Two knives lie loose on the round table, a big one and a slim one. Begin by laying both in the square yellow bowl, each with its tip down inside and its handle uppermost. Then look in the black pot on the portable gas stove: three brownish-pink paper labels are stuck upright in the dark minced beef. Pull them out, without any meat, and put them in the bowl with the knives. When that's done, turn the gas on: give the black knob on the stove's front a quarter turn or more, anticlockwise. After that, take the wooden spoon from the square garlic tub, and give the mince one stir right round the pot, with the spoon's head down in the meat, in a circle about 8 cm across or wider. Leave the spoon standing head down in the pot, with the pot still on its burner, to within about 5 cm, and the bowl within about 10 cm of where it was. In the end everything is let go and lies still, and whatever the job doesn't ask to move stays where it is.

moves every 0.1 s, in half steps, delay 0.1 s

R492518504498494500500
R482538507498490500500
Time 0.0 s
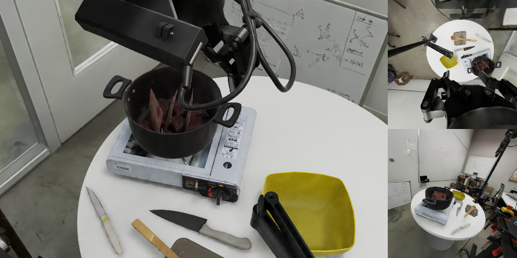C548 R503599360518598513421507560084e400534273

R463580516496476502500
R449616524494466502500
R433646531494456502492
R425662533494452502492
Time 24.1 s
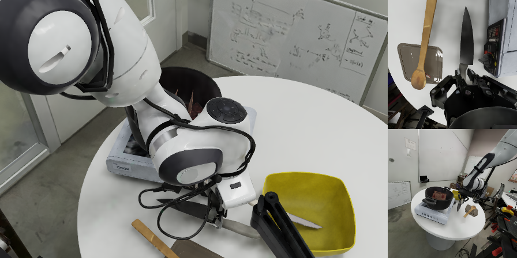C548 R516715385502600498542501591025e447565348

R528282495500492492490
R560314497499488486490
R586344500497484482490
R621386509495480478490
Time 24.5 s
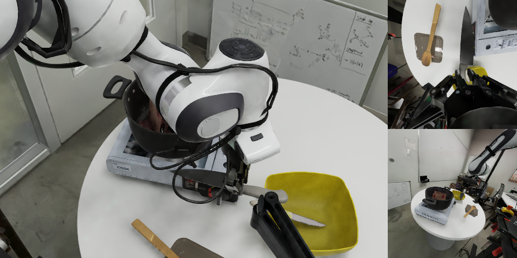C548 R527686385510599497537499593025e441553340

R647418518493478474490
R665464525493474472490
R681502528491470470490
R687546530489468468490
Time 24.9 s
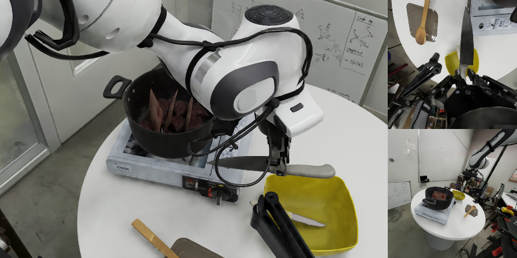C548 R553677386525597495527498596025e447559342

R690576536491468466490
R676596540491468468490
R666604543493470470490
R628590540495474476490
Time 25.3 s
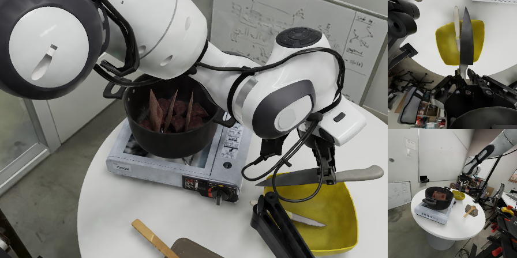C548 R574689387537593493517501599025e456573348

R594572540499480482490
R558536537501484488490
R534504537504488492490
R521482533504490494490
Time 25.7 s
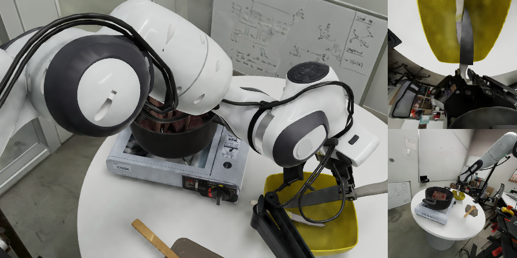C548 R584702388543590492512503599025e463587351

R513472529504490496490
R509474522504492496490
R507478518504492498490
R505482512504494498490
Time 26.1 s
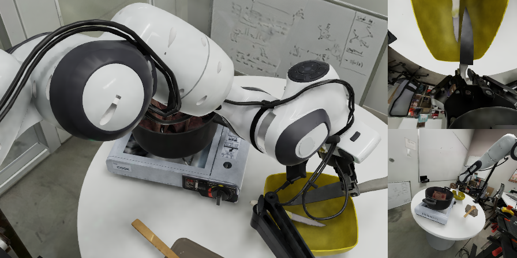C548 R586700391545589494510502600025e464589351

R500486508
R496492504
R494494502
R492498500
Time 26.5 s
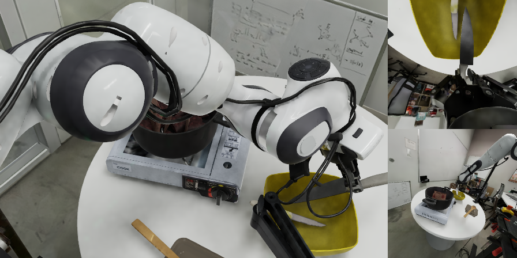C548 R587698392546589496508501600025e464589350

R492498498
R492500496
R492502496
R494502496
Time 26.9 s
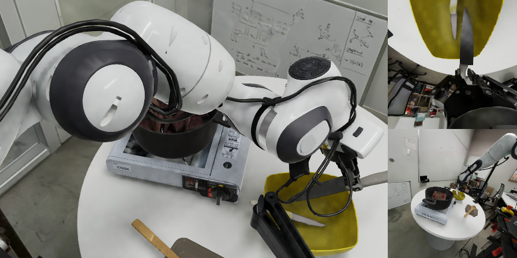C548 R586698392545589496508500600025e464588350

R496502498
hold
hold
hold
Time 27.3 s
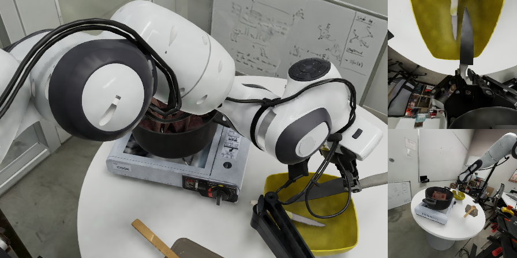C548 R586699391545589496508500600025e464588350

hold
R500518502
R500540502
R502560502
R506578502
R512578499498498498490
R518572501
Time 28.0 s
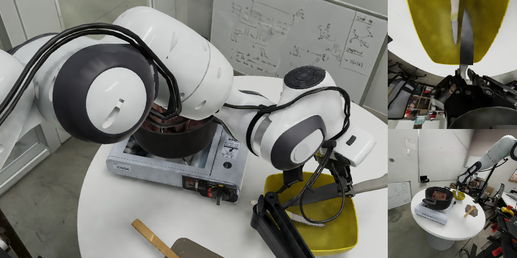C548 R583706391544590496507501600025e465591351

R522548505
R526530509
R525516511502500496522
R523510511502502496522
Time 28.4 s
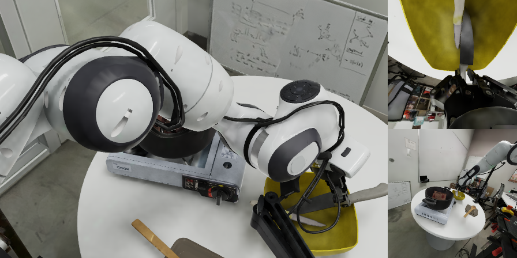C548 R583711390544590496506502600025e466595351

R520510509502502498522
R520512507502502498515
R516514505502502498507
R512512505
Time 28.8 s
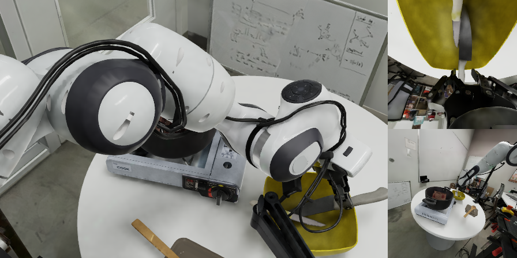C548 R585711391545589496506501600047e466596351

R506508506
R502502506
R500496504
R498494502
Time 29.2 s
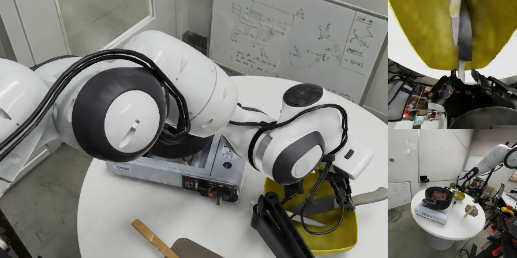C548 R586713392545589497507500600047e467598351

R498496498
R496498496
R496498496
R496498496
R496498496
R496498496
R496498496
R486478497
R476458497
R442422509500506504500
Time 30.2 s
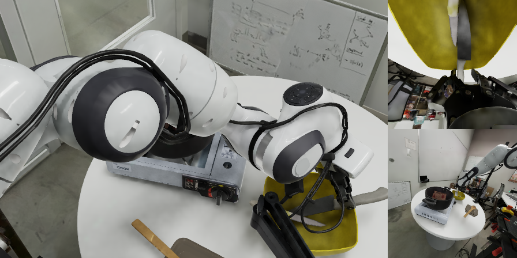C548 R586711392545589497507500600047e466596352

R411392518500512506500
R371382536501524512500
R344384545503534518500
R326400552505544522495
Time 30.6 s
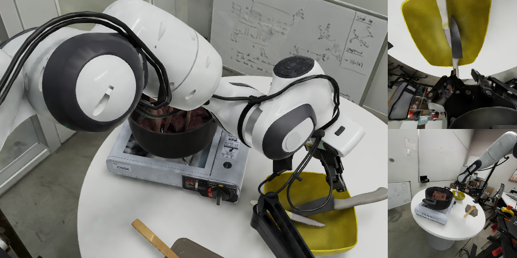C548 R574697399542591495516498599047e457585354

R324414552507550522495
R326424552507554522494
R332430553507554522500
R336438555509554522500
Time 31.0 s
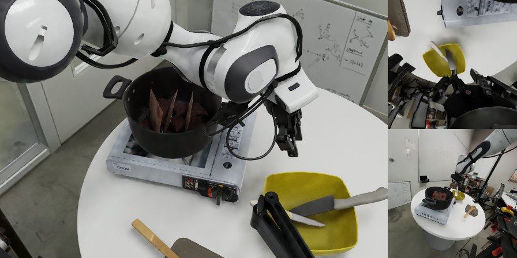C548 R548686411528595489540498592040e443573356

R340442559509556520500
R341448561509556520500
R341454563509556520500
R341462567509556520494
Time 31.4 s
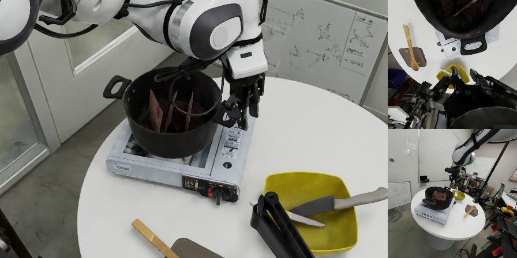C548 R523679422514598488563500577040e433566356

R341470571509556520494
R341478573509556522493
R341484579509554522500
R351488577509552520500
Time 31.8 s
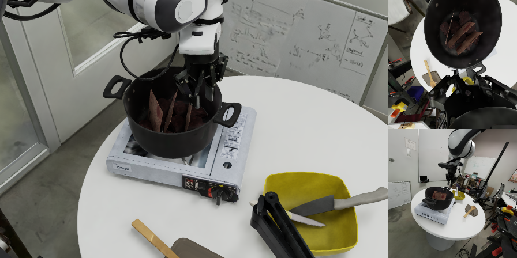C548 R498676433500600491582505558032e426564356

R363492574507548518500
R398500555505538514500
R430508539504528510500
R467506519502518506500
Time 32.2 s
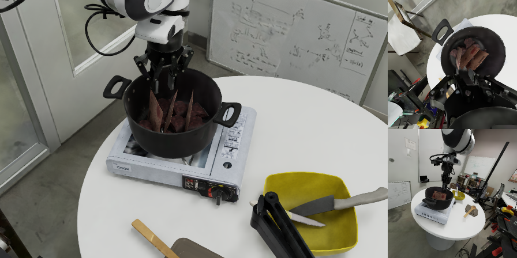C548 R479676443491599494590511541032e422563356

R490502510502512502500
R502500504500508500500
R504500504
R504500504
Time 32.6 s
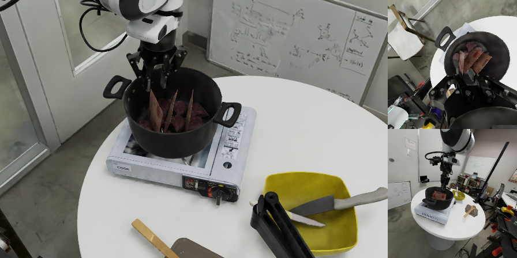C548 R478677443489599495592512538032e421563356

R504500504
R504500504
R504500504
R504500502
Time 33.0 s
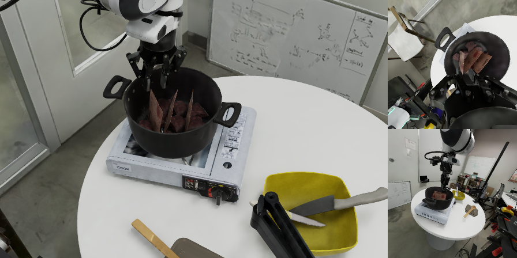C548 R477677444489599495592512537032e421563356

R504500502
R504500502
R502502502
hold
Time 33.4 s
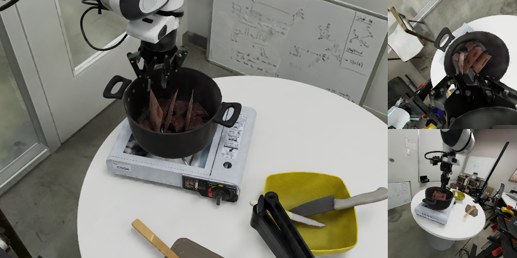C548 R478676444489599496592512536032e422563357

hold
hold
hold
hold
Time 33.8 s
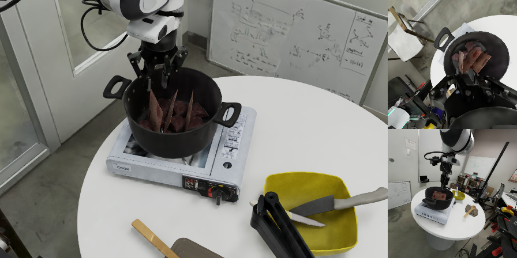C548 R478677444489599495592512536032e422564357

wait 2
R498524502500500502500
R498548506498500506500
R496574504498500506500
R496592506498498506500
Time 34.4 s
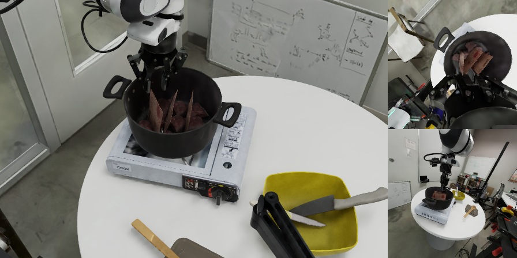C548 R477681444488599494593513535032e422566358

R496586506
R498574508
R503544512506496502500
R505522512506496502500
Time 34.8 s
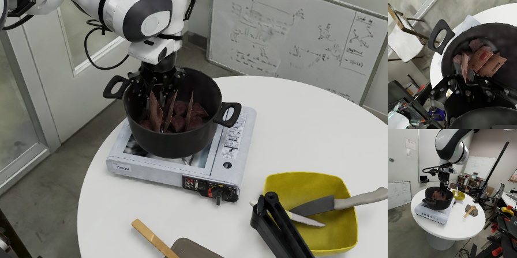C548 R476693443486599491593516534032e422571362

R505506514508496502468
R505498514508496502468
R505500512508496502470
R502500510506496502479
